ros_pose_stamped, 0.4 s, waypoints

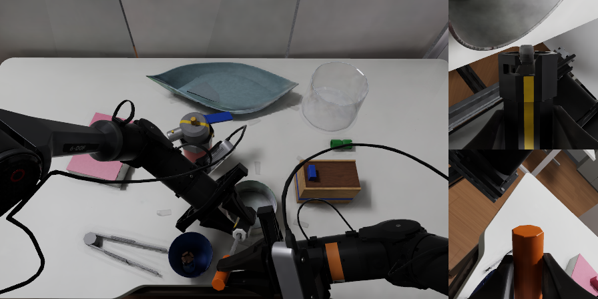R 85 -34 202, -5 94 -34, 73 27 63, 18. L 182 -55 106, -45 -74 -49, 40 -67 63, 28. Camera 0 -28 706, 48 0 -88, 1 -100 0
right_pose: {position: {x: 0.0846, y: -0.0338, z: 0.2025}, orientation: {x: -0.312, y: -0.758, z: -0.516, w: 0.249}}
right_gripper: {position: 0.0180}
left_pose: {position: {x: 0.1820, y: -0.0551, z: 0.1060}, orientation: {x: 0.859, y: 0.093, z: -0.307, w: 0.398}}
left_gripper: {position: 0.0278}

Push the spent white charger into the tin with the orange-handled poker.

right_pose: {position: {x: 0.0946, y: -0.0389, z: 0.1908}, orientation: {x: -0.310, y: -0.758, z: -0.520, w: 0.244}}
right_gripper: {position: 0.0034}
left_gripper: {position: 0.0178}
